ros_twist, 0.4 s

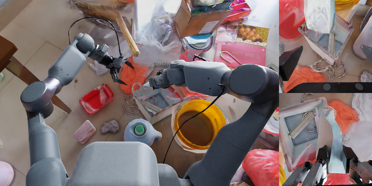R 529 -132 366, 31 21 -93, 87 34 37, 21. L 558 10 353, -26 -73 -63, -94 35 -1, 101. Camera 39 -39 1431, 37 0 -93, 1 -100 0

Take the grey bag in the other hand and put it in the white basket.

right_twist: {linear: {x: -0.003, y: -0.028, z: 0.002}, angular: {x: -0.10, y: 0.29, z: -0.62}}
right_gripper: {position: 0.000}
left_twist: {linear: {x: 0.003, y: 0.008, z: -0.003}, angular: {x: 0.00, y: 0.01, z: 0.01}}
left_gripper: {position: 0.101}
